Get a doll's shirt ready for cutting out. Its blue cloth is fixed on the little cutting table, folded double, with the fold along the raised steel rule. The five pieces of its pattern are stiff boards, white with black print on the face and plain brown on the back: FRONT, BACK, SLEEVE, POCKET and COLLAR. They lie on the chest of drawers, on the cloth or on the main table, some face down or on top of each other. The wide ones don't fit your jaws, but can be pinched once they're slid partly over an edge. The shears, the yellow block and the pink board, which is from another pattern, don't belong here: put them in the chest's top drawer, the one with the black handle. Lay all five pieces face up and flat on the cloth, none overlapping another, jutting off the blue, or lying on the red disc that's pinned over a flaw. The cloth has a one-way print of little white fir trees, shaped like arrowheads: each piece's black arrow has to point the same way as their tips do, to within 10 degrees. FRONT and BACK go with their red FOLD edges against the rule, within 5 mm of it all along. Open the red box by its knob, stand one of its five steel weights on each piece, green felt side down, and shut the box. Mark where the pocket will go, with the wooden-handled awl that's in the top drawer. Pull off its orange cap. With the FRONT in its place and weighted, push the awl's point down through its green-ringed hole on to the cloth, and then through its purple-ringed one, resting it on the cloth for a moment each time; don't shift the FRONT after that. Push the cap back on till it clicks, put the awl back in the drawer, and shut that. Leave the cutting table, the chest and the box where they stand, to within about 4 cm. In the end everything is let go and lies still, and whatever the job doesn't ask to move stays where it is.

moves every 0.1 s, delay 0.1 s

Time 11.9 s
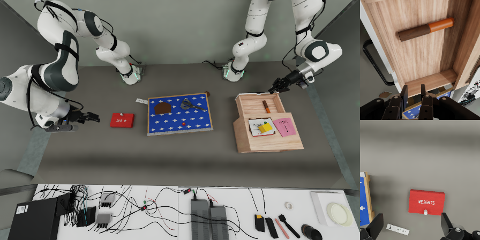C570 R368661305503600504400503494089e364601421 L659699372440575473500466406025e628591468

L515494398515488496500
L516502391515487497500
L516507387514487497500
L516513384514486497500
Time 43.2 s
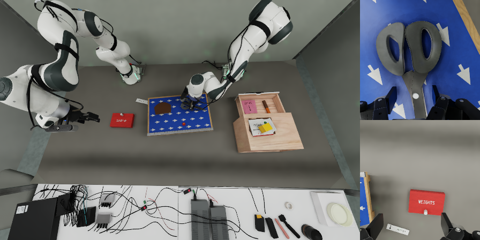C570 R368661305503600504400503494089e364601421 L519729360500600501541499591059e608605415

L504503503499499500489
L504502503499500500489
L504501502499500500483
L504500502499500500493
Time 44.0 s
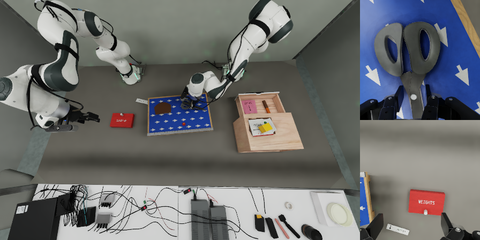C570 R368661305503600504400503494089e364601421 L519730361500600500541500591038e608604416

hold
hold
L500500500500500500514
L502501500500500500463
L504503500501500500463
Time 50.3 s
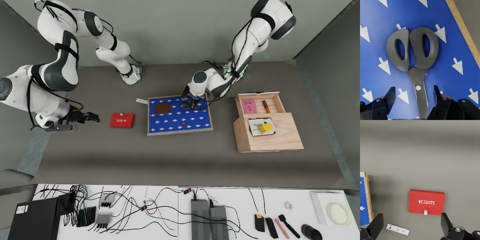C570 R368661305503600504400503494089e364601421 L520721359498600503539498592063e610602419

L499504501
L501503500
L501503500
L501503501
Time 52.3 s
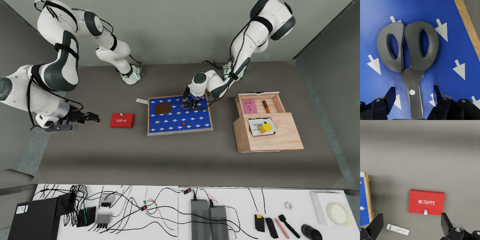C570 R368661305503600504400503494089e364601421 L522728361500600501535499594063e609603419

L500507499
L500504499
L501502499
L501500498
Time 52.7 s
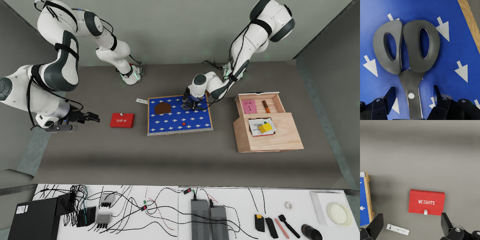C570 R368661305503600504400503494089e364601421 L522730361499600501534499594063e609603417

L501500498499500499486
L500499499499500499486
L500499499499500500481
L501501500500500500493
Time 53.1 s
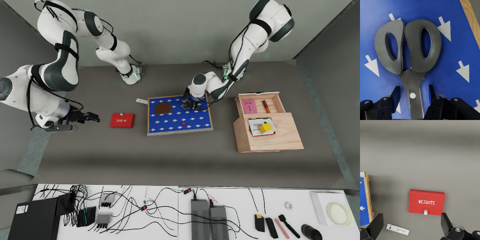C570 R368661305503600504400503494089e364601421 L522730360500600500534500594048e609603417

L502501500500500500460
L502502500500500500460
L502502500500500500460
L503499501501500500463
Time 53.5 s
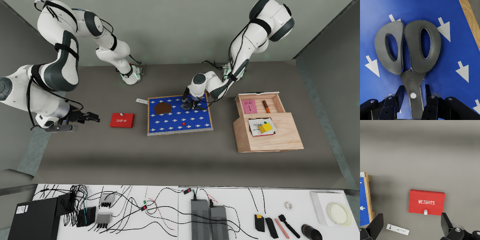C570 R368661305503600504400503494089e364601421 L522730360500600500534500594037e609603418

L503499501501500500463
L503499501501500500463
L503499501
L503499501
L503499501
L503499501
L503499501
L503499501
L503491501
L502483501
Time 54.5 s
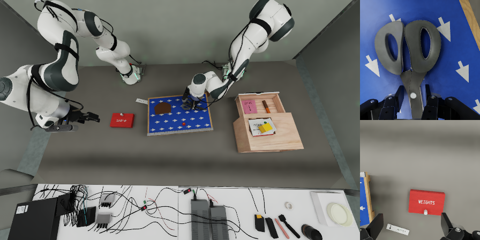C570 R368661305503600504400503494089e364601421 L522730360500600500534500594038e609603418

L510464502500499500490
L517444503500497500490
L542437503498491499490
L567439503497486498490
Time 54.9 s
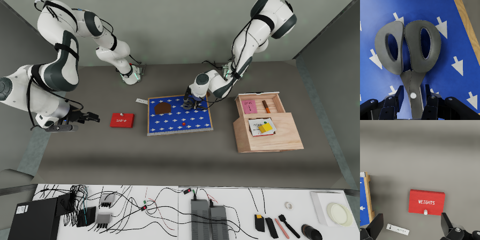C570 R368661305503600504400503494089e364601421 L525723360498600504531497595038e610601423

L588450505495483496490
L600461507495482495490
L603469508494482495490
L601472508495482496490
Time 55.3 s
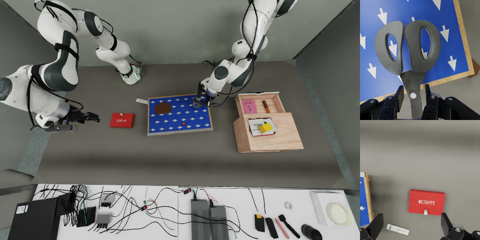C570 R368661305503600504400503494089e364601421 L547710360497600505514496599038e610593446

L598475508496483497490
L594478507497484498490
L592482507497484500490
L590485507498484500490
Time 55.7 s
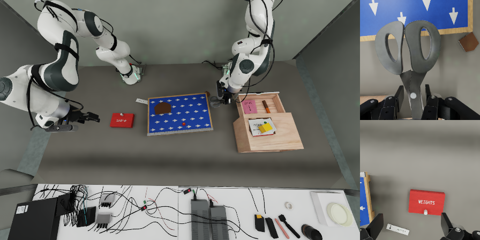C570 R368661305503600504400503494089e364601421 L579705360500600502495498600038e608592466

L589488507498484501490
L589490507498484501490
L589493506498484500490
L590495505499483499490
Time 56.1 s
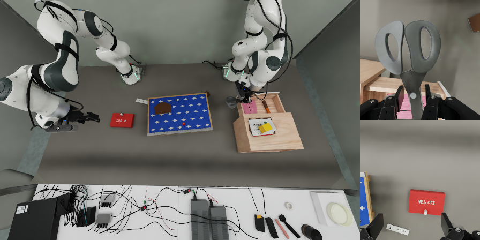C570 R368661305503600504400503494089e364601421 L607704361499600501476498597038e608593473

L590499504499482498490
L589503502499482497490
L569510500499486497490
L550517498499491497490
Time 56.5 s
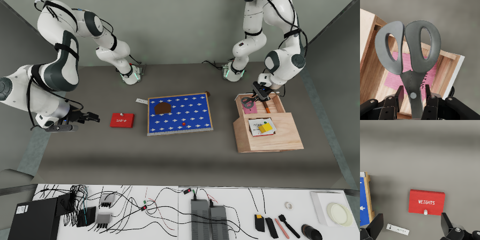C570 R368661305503600504400503494089e364601421 L634704364497600501456498590038e609593472

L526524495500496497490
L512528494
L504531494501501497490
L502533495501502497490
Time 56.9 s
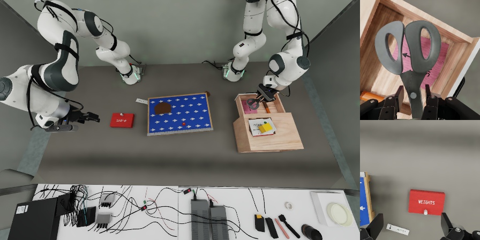C570 R368661305503600504400503494089e364601421 L643711365497600500450499587038e611592468

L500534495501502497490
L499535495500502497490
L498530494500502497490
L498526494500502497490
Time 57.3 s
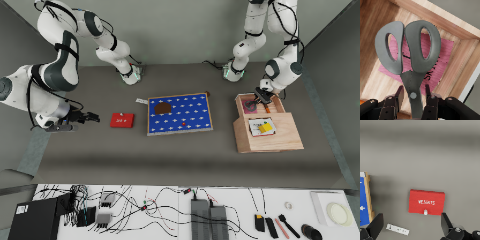C570 R368661305503600504400503494089e364601421 L643721366498600500450499587038e613591463

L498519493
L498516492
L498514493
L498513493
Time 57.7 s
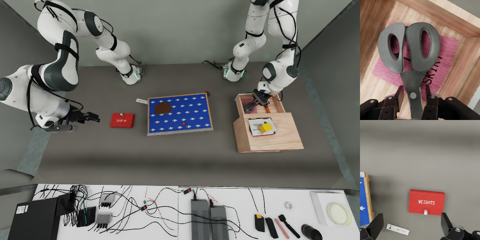C570 R368661305503600504400503494089e364601421 L644726366498600500451499587038e616591459

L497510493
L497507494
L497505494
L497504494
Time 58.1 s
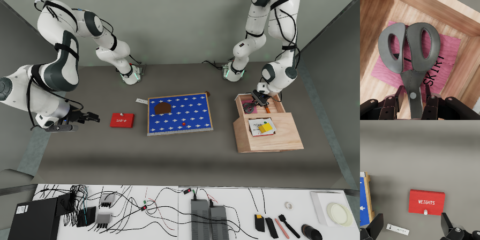C570 R368661305503600504400503494089e364601421 L644728366498600499451499587038e616591457

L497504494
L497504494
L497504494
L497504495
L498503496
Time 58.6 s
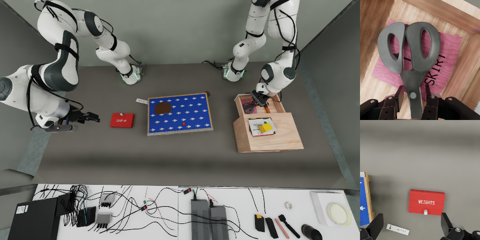C570 R368661305503600504400503494089e364601421 L643728365500600499451501587038e617591457

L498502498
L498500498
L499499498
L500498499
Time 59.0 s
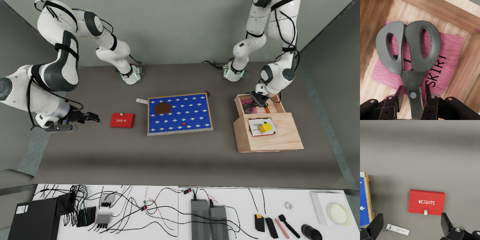C570 R368661305503600504400503494089e364601421 L643729364500600500452500587038e617591455

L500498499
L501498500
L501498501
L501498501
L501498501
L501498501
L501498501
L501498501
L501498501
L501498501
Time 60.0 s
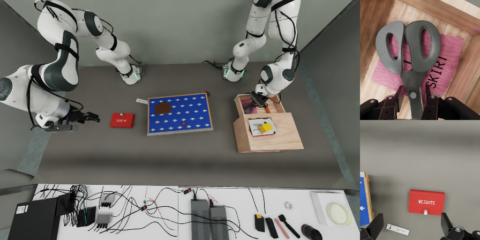C570 R368661305503600504400503494089e364601421 L643730364500600500452500588037e618591455

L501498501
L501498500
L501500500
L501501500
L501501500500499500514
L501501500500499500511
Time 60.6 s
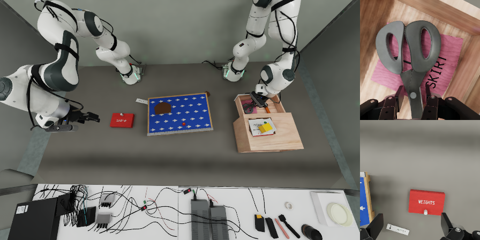C570 R368661305503600504400503494089e364601421 L643729364500600500452500588037e618591455

L501501500500500500511
hold
L501494501
L501487501
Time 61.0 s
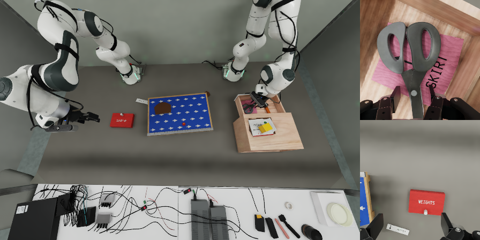C570 R368661305503600504400503494089e364601421 L643729364500600500451500587048e617591455

L502460500
L504435499
L503420487499491499500
L500415476498483499500
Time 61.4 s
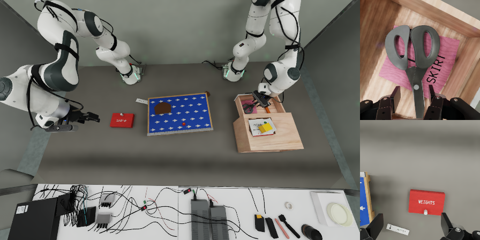C570 R368661305503600504400503494089e364601421 L643720363499600503450497587048e616591458

L495433462497472499521
L493454451498464500521
L492472444500460500525
L493482439501458501512
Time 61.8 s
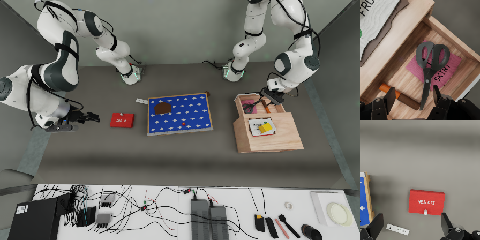C570 R368661305503600504400503494089e364601421 L642698353501600499427502569066e613591463

L493486434502458502517
L494486431502458503512
L494485430502458504514
L494483430501457503500
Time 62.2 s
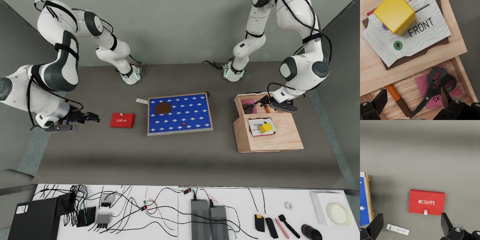C570 R368661305503600504400503494089e364601421 L640691336503600499404503530086e618591451

L493483430501457503500
L491484430500458503500
L490500439500465503500
L490516448501471503500
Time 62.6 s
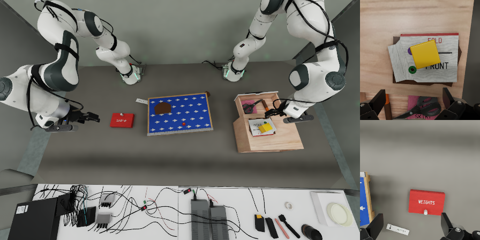C570 R368661305503600504400503494089e364601421 L640685318502600499401502484089e626594437

L490524465501483503500
L491526478501491503500
L493517487500497502500
L494507490
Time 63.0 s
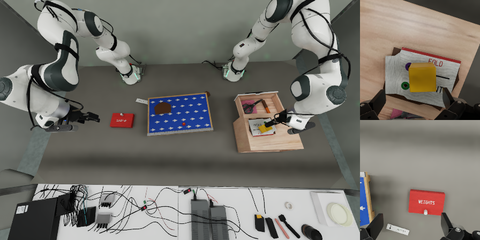C570 R368661305503600504400503494089e364601421 L639691310500600501407501464089e631598427

L494501492
L494499492
L494500492
L494501493
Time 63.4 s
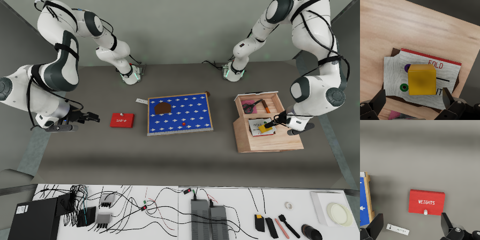C570 R368661305503600504400503494089e364601421 L639692309500600501407500463089e632598426

L495502494
L497502495
L499502497
L500503498
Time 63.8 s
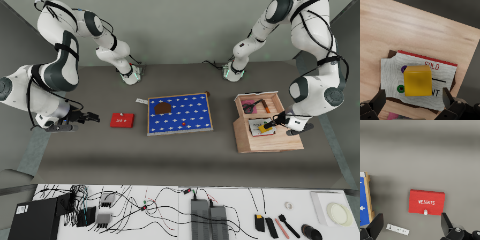C570 R368661305503600504400503494089e364601421 L637691308500600500407500464089e632598426

L501502499
L501502499
hold
hold
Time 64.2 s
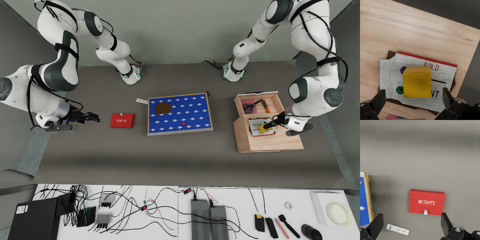C570 R368661305503600504400503494089e364601421 L637692307500600500407500464089e632598425

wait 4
L499505500
L498511500
L497517499
L497522500
L498524501
